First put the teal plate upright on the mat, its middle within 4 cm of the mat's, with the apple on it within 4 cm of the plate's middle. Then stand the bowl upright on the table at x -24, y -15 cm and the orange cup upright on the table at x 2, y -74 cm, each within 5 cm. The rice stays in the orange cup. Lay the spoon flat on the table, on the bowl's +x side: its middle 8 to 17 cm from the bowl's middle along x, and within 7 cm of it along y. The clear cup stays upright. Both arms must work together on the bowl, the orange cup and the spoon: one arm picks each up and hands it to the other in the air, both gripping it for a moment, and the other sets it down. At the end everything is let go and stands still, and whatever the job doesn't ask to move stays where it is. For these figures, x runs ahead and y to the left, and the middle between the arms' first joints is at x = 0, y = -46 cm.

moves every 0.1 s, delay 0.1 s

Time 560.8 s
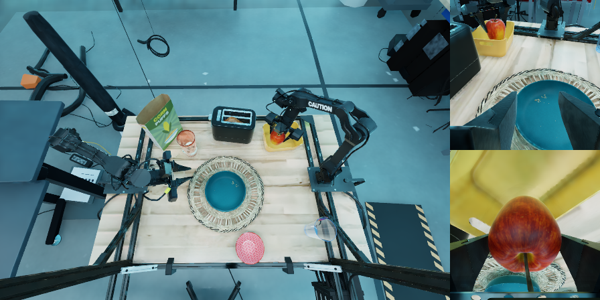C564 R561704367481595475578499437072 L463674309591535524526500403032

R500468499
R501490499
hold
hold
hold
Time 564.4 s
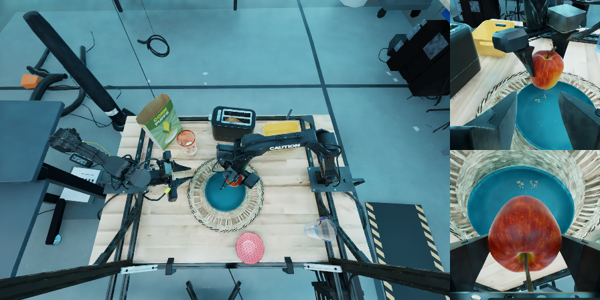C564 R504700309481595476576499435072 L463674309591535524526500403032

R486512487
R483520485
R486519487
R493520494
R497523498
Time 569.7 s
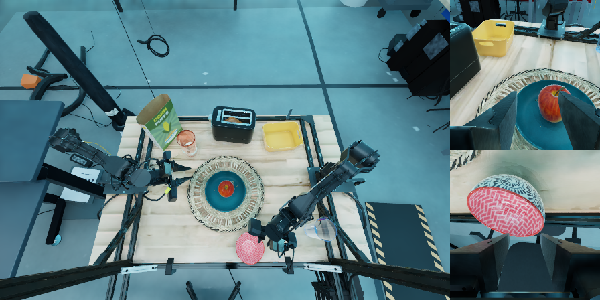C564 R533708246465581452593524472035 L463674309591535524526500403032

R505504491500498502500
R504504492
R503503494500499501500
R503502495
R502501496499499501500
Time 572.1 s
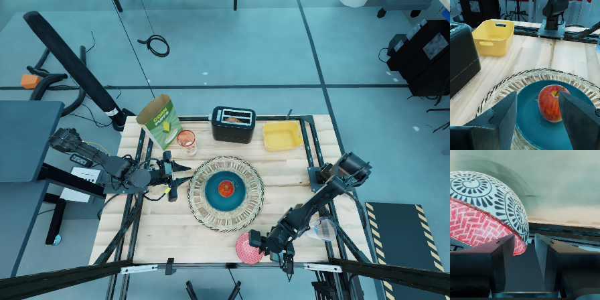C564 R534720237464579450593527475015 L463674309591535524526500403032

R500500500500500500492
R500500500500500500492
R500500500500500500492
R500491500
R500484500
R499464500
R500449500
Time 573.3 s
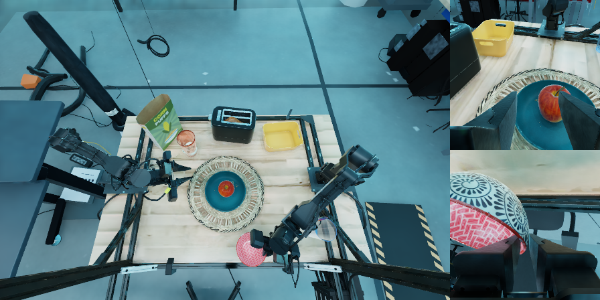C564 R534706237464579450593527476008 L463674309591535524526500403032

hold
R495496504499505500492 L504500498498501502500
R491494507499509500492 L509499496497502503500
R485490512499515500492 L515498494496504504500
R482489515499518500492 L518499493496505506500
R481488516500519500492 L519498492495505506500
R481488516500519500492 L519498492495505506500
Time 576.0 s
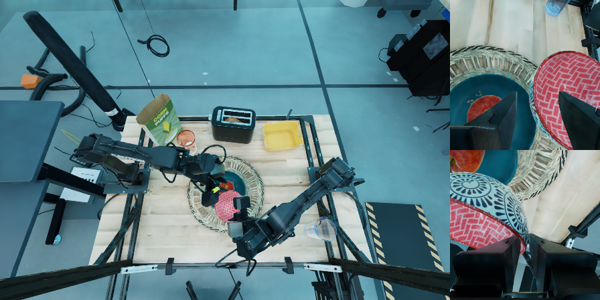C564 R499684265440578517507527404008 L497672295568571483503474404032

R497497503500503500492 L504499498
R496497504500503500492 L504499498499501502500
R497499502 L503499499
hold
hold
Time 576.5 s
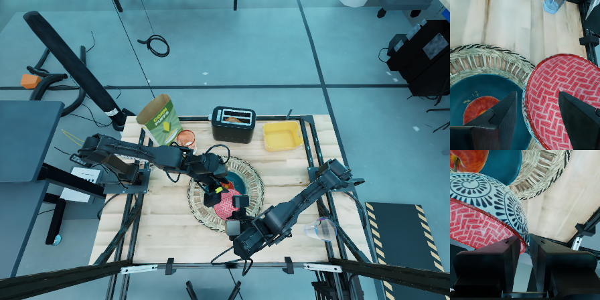C564 R498683267440578520503526404008 L499672294566572481502473404032

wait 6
L503508498
L505516498499500500500
L505519498
L504515498
L504511499
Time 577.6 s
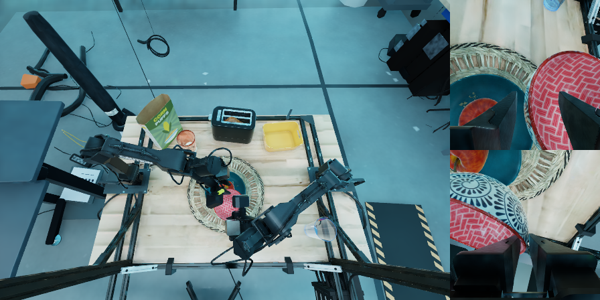C564 R498683267440578520503526404008 L501677293567572480502472404032

L503509500
L502508499
L501506499
L501506500
L501506500
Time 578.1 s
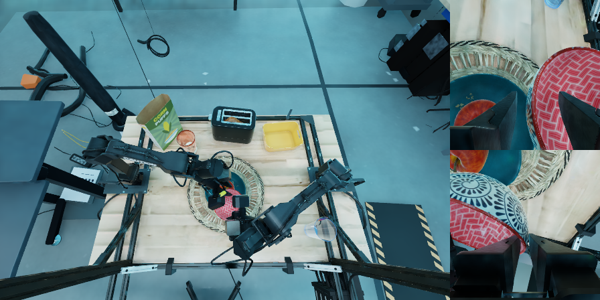C564 R498683267440578520503526404008 L502681293567572480502472404032

L502506500
L502505500499500500500
L501503500499499501467
L500502500499499501467
L500500500500500500480
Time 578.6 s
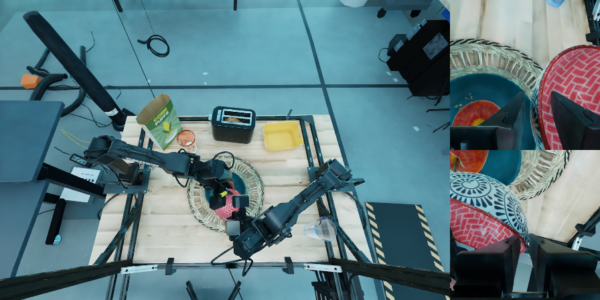C564 R498683267440578520503526404008 L503683293566572480503471404015

L500500500500500500489
L499500499500501500489
L500500500500500499489
hold
hold
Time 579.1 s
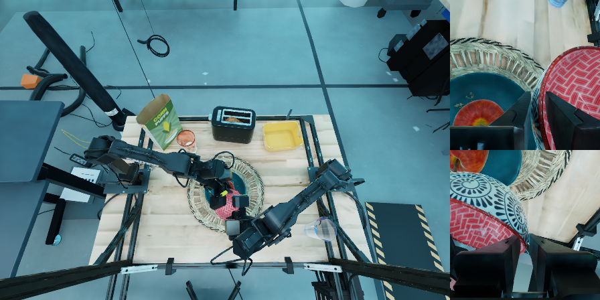C564 R498683267441578520502526404008 L503683293567572481504471404011

hold
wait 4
R501500500500501500515
R500500500500501500515
R500499500500500500512
hold
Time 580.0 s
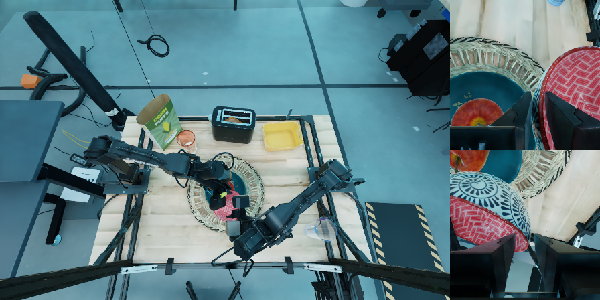C564 R498682267440577520502527404021 L502684293566572480503471404010

R500502500 L501498501
hold
hold
R506487500500500499508 L491502497
R511472499500501500508 L482506493500501500490
R509477499500500500505 L484506494
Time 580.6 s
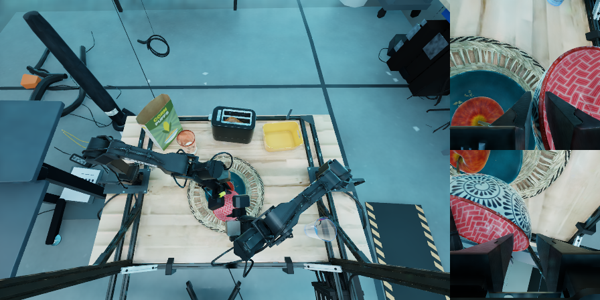C564 R499679267441578520502527404027 L500684292567572480502471404010

R511485507499500501500 L480507494
R514489517497500501500 L472509493500501500490
R517488521496500502500 L466513490
R518490524496500502500 L467513490
R520493527496500502500 L467512490500501500490
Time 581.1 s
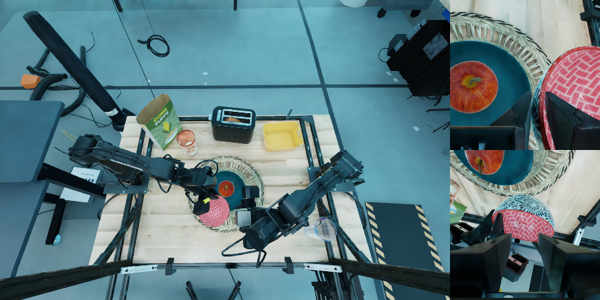C564 R506671273439577517501523403029 L487688288566572478500471404010

R520495528496499502500 L466512490
R519495527496499503505 L466513490
R518495526496500502505 L466513490501501501490
R517495524496500502500 L466512491
R515495522496500502500 L466512490
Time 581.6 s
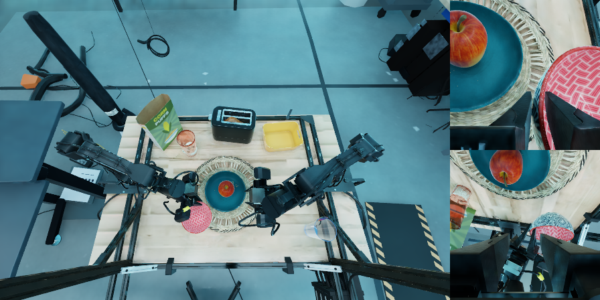C564 R515668286436576511501516401034 L470693282566572478498472404010

R513494520497499502500 L466513490
R513493519497499502500 L466512491500501501490
R511493517 L467512491
R509493515498500501500 L466512490
R509492513497500501500 L466511490
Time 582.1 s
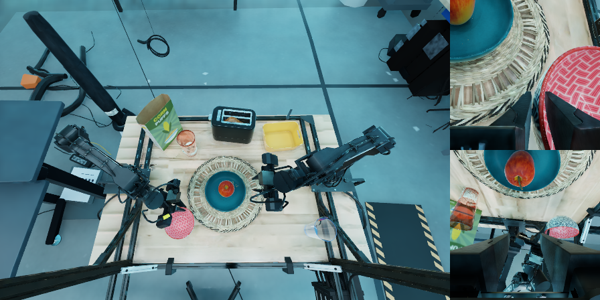C564 R522664296434574507501510401034 L453699277565572477497473404010

R506496508 L479507494
R504494507 L480508495500501500490
R505493508499500501500 L473509492
R506490510498500502500 L466512490
R504495506 L479508495
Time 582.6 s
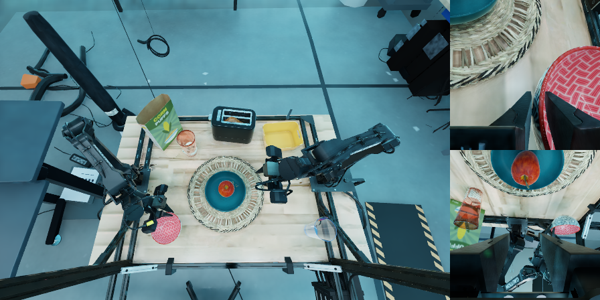C564 R524661301432574504501507400034 L440703273565572476495473404010

R503495505 L480509495501501501490
R503493507499500500500 L474513493
R503490508498500501500 L470515492
R502494504 L483509496
R502496502 L493512498
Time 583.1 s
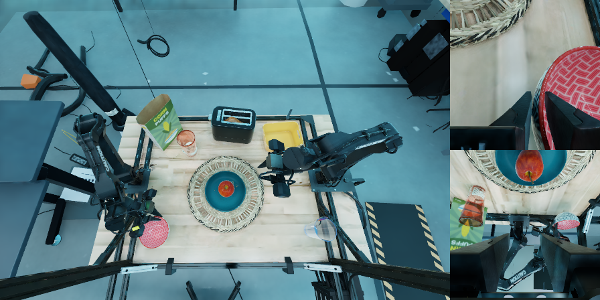C564 R526657304431573503500504400034 L428708269565573476495473404010

R502497503 L496517499
R502495504499499501500 L496519500
R502496503 L497515500
R502497502 L497513500500501500490
R501498501 L497510500
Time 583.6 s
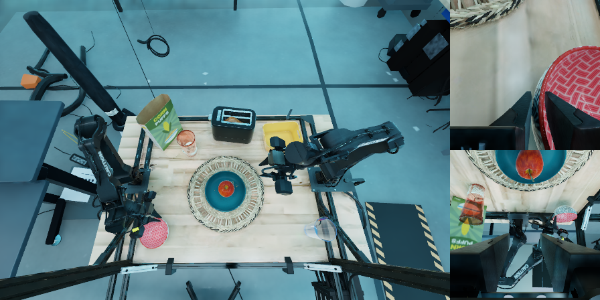C564 R527655305431572501501503400034 L426715269565572476494474404010

R501498502 L499508500
L499505501
R501498502 L500504501
R501496503 L500504501
R501496503499500500500 L500504501
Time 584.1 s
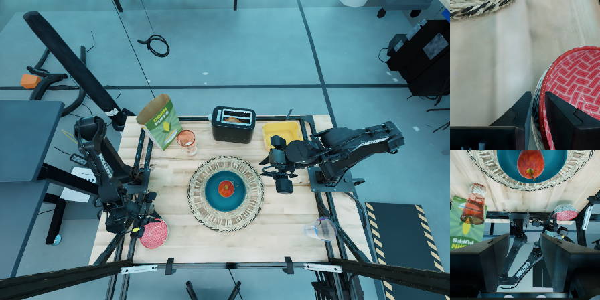C564 R527654306431572501501503400034 L425717268564572476493473404010

R502496503 L500503501
R502496503 L500503501
R501498502 L500502501501500500514
L500502501501500500513
L500501501501500500511
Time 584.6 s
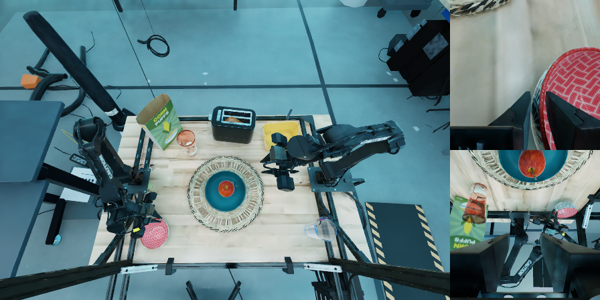C564 R528653307431572501501502400034 L425718268565572476493474404016

hold
hold
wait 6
L495488502500500500506
L490475504500499500506
L491464513501498500509
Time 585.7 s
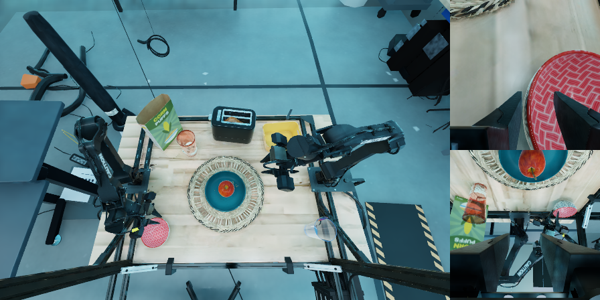C564 R528653307431572501501502400034 L424716269565573476493474404026

L495459521501496500506
L504468527502494500500
L510478530503493500500
L514484531504492501500
L509489520503495501500
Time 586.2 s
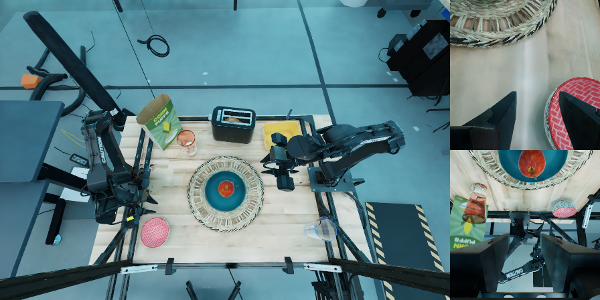C564 R528653307431572501501502400034 L425701281566573486503478403033

L509489520502495500500
L511488526503494500500
L514485531504493500500
L509490520502495500500
L510490520502495500500
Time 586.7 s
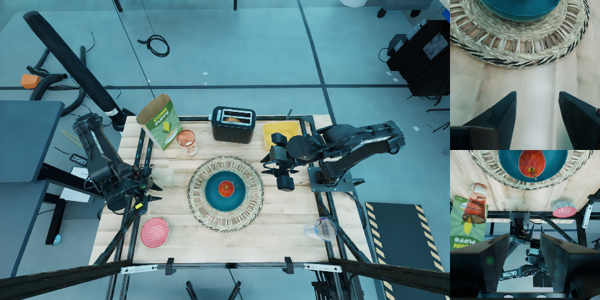C564 R528653307431572501501502400034 L430695293567575497513484402033

L512488526503493500500
L514486533504493500500
L509491521502495500500
L510492521502495500500
L513491527503494500500
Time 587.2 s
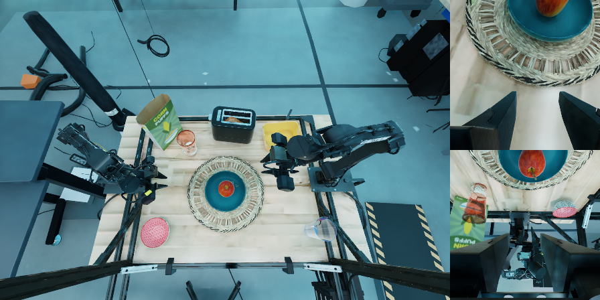C564 R528653307431572501501502400034 L435690305566575507524488404033

L515490533504493500500
L509493521503495500500
L510494521502495500500
L513494528503494500500
L516493534504493500500
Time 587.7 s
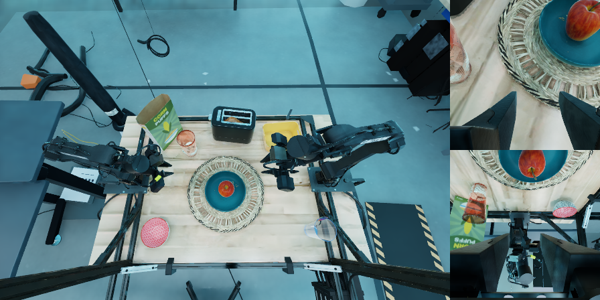C564 R528653307431572501501502400034 L441686318565574517535492407033

L510495522503495500500
L510496522503495500500
L513497527503494500500
L515495532504493500500
L511496522503495500500
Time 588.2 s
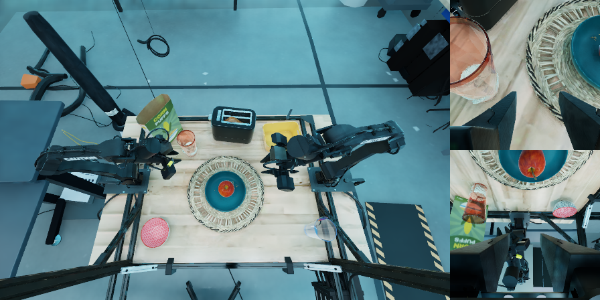C564 R528653307431572501501502400034 L447685332561574529545498411033

L509496518502496500500
L508497517502496499500
L507497517502496499500
L506498513501497500500
L505498511
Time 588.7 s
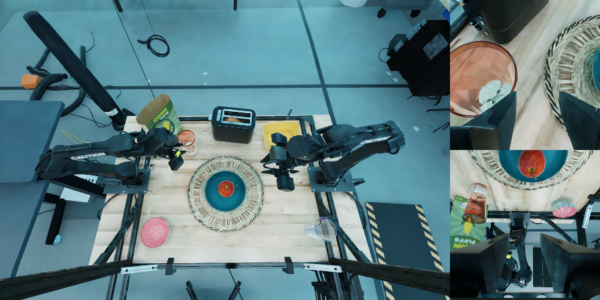C564 R528653307431572501501502400034 L451684341558573536552501414033

L505498508501499500500
L504498507501498500500
L503499505
L502499505501499499500
L503499505
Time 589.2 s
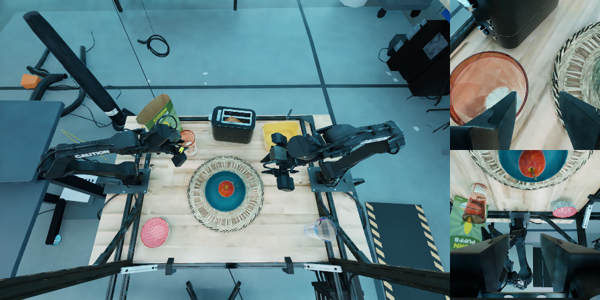C564 R528653307431572501501502400034 L452684345557573538554502416033

L503499505501499500500
L502499504
L501498502
L501499501
hold
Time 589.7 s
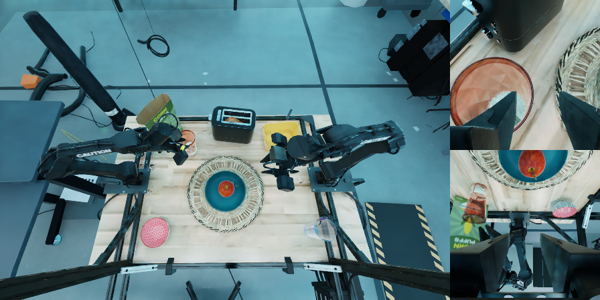C564 R528653307431572501501502400034 L453684347556573539555503417033

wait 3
L503508503
L506519507
L507523507
L506520506
L505515504
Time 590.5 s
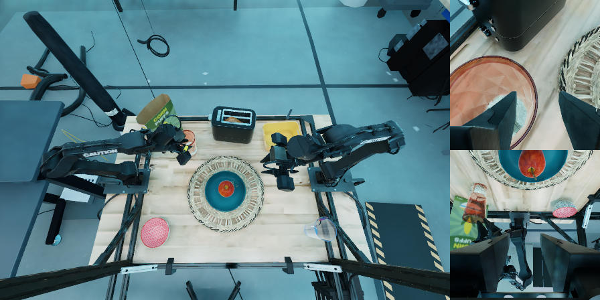C564 R528653307431572501501502400034 L455690349557572539555502416033

L504512503
L502506501501500500467
L501502500501500500467
L500501500500500500480
L500501500500500500493
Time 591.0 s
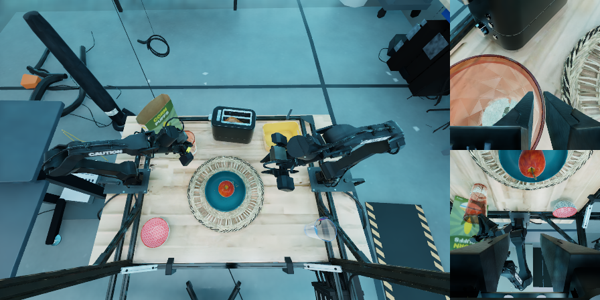C564 R528653307431572501501502400034 L457694350557572540555503416007

L500501500500500500493
L499501500500500501493
L499494500
L500488501
L501472501
L501460500
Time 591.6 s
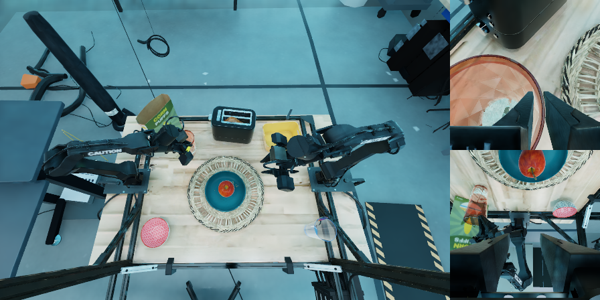C564 R528653307431572501501502400034 L456691350555573539555503416007

L501471500
L500490501
hold
hold
hold
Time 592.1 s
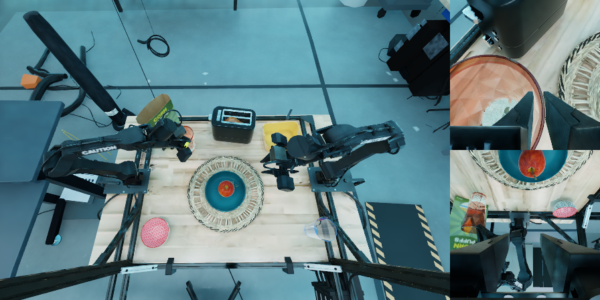C564 R528653307431572501501502400034 L457683350556573539555503416007

L501498500
hold
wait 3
R493501508500500501500 L511496492500504499493
R486503516 L523493484500508499493
R482504522 L530491478500511499493
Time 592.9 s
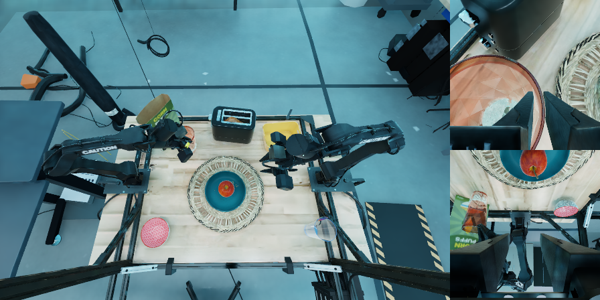C564 R526653310430572501501502400034 L459682348558573538552503415007

R481504522499499500500 L530491478500511500493
R482504522 L530491478500511500493
R488503515 L520493485500507500493
R488503514 L520494485500508500493
R485503518 L525493482500509500493
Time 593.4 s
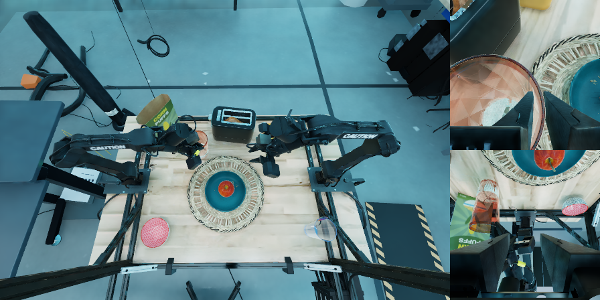C564 R518655319431572499502500400034 L473678339563572528537503407007

R482504522 L530491478500511499493
R488503514 L520493485500507499493
R487503514499500501500 L520494486501507500493
R484503518 L525492481501509500493
R483503522 L528491478500511500493
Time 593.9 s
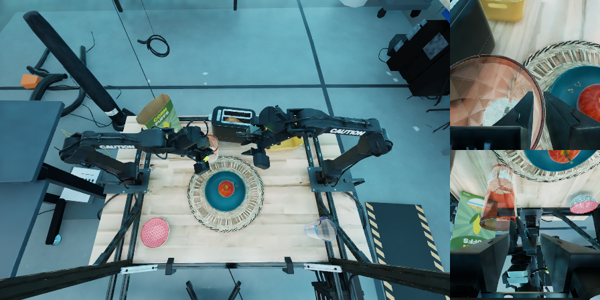C564 R511657328430572498501499400034 L485675331567572518523503403007

R488502515 L520493485500508500493
R490502512 L516495488500506500493
R490502511499499500500 L515495489500506499493
R491502511 L514495489500506499493
R493502509 L512496490500505500493
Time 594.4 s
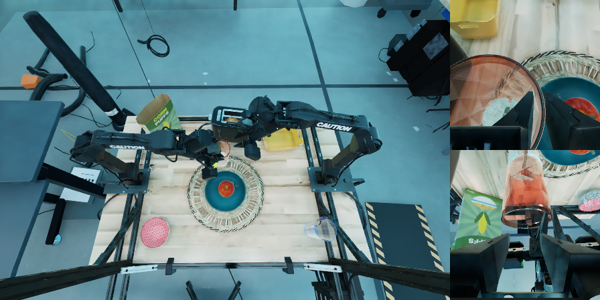C564 R504659336430572497502498400034 L495672323569572509510503401007

R494502507 L510496493500503500493
R495501506 L507498494500503500493
R497501504 L506498495
R497501503 L505498495
R498500503 L504498497500502500493
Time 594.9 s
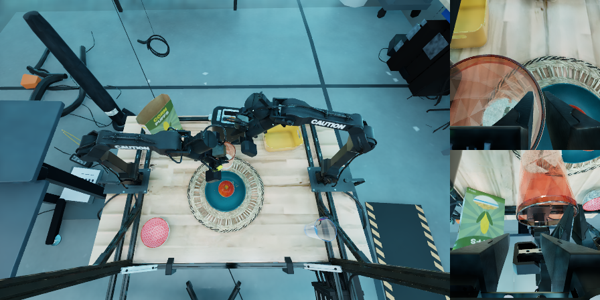C564 R502659339430572497502498400034 L499671320570572506505503400007

R498500503 L504499498
R497500503 L504499497500502500493
R497501503 L504498496
R499501502 L502498497
hold
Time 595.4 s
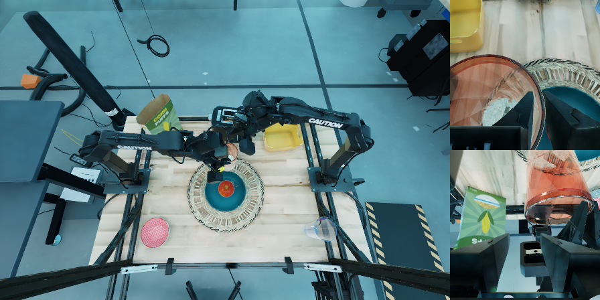C564 R501660340430572497502498400034 L501671319570572504503503400007

hold
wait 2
R496508499
R492514499501500501500
R492516498
R494514499
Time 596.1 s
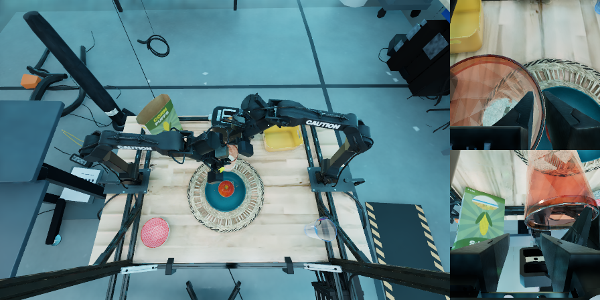C564 R499663340430571497503498400034 L501671319570572504502503400007

R495511499501500501500
R496509500
R496507499
R497505500
R498505499
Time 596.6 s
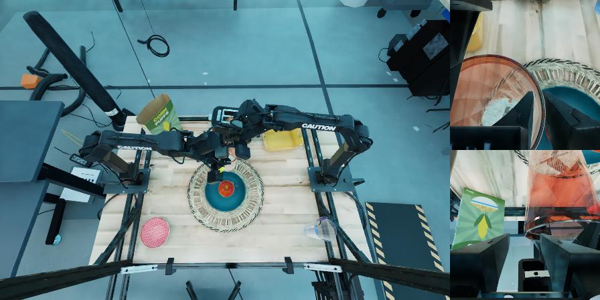C564 R497668339429570497503499400034 L501671319570572504502503400007

R498505500
R498505500
R498505500
R499503500500501500466
R499502500500501500466
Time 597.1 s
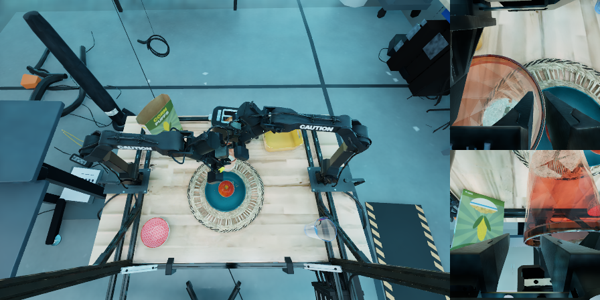C564 R496670339429570497503499400028 L501671319570572504502503400007

R500501499500500500479
R500500500500500500493
R500500500500500500493
R500500500500500500493
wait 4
L500501500500500500515
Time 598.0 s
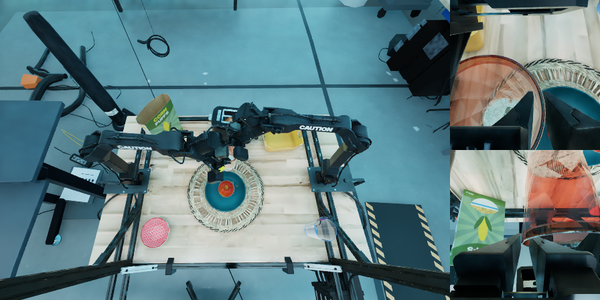C564 R496670339429570498502499400008 L501671319569572505503503400007

L500500500500501500515
R500500500500500500494 L500499500500501500512
R500499500500500501495
R499498500500500501495 L500502500
hold
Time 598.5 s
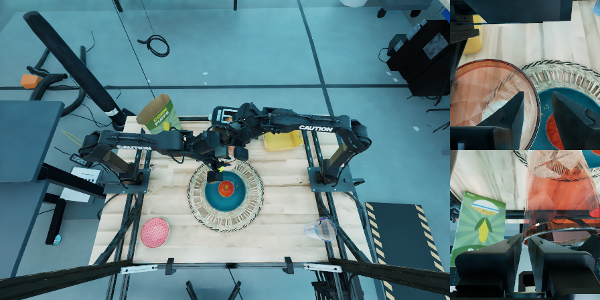C564 R496671340429571499502500400006 L501670319570571504502503400021

hold
R511502499500498500495 L493488500500500500506
R523505498500496500495 L487475500500500500506
R531508497500496500495 L481476498499499499507
R534509496501495500495 L478486497499498498500
